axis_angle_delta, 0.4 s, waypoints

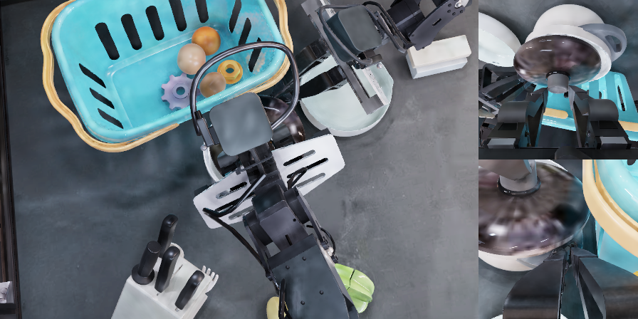R 72 -204 59, 87 26 -43, 35 -93 13, 0. L 117 -147 99, 7 -74 -67, 95 25 -18, 26. Camera 159 38 771, -3 -23 -97, -99 15 0

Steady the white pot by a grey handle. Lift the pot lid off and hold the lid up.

right position: 0.0 0.1 0.1; rotation: 0.24 -0.69 0.68 0.3
left position: -0.1 0.0 -0.1; gripper: 4.0
